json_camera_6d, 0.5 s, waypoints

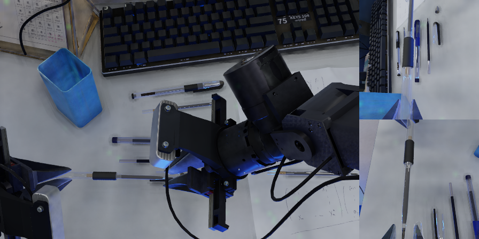R -8 73 684, -72 35 60, 5 -84 54, 17. L -151 73 690, 72 -24 65, 2 94 33, 10. Camera 715, -6 -52 -85
{"right": {"position": [-0.008, 0.073, 0.684], "rotation": [-0.695, -0.417, -0.585, 0.050, -0.840, 0.540], "gripper": 0.017}, "left": {"position": [-0.151, 0.073, 0.690], "rotation": [0.698, 0.228, -0.679, 0.017, 0.942, 0.334], "gripper": 0.010}}

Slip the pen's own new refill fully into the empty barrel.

{"right": {"position": [-0.008, 0.072, 0.683], "rotation": [-0.687, -0.412, -0.599, 0.045, -0.846, 0.531], "gripper": 0.000}, "left": {"position": [-0.150, 0.074, 0.690], "rotation": [0.701, 0.224, -0.677, 0.021, 0.943, 0.333], "gripper": 0.000}}
